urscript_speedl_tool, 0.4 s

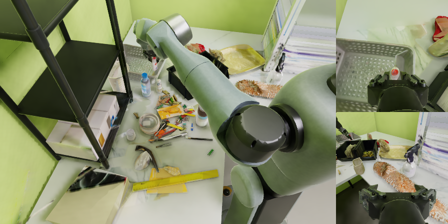R 596 747 675, -46 57 68, 84 4 53, 103. L -75 811 962, 7 91 40, 98 1 -19, 32. Camera 875, 0 80 60, 100 0 0

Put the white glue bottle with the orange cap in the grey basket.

speedl(in_tool([0.000, 0.000, 0.000, 0.00, 0.00, 0.00]), a=5) # right
rq_move(0) # right
speedl(in_tool([-0.010, -0.002, 0.020, 0.00, 0.00, 0.00]), a=5) # left
rq_move(255) # left
